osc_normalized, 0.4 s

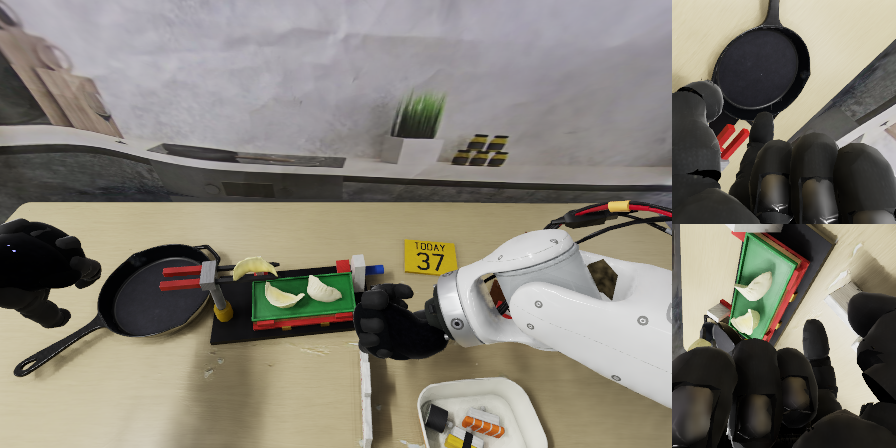R 415 -84 127, 33 -17 -93, -19 -97 12, 25, tips -39 -146 185, -22 -175 185, -26 -129 97, -21 -133 86, 2 -125 79. L 413 332 222, 0 8 -100, 100 0 0, 34, tips -39 127 201, -18 166 197, -20 121 110, -9 124 99, -1 121 84. Camera 163 -12 615, 70 1 -72, 0 -100 -1

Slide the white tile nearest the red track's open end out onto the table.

[0.171, -0.140, 0.068, -0.051, -0.193, -0.183, 0.40, 0.000, 0.000, 0.000, 0.000, 0.000, 0.000, 0.000, 0.000, 0.000, 0.000, 0.000, 0.000, 0.000, 0.000, 0.000, 0.000, 0.000, 0.000, 0.000, 0.000, 0.000, 0.33, 0.000, 0.000, 0.000, 0.000, 0.000, 0.000, 0.000, 0.000, 0.000, 0.000, 0.000, 0.000, 0.000, 0.000, 0.000]
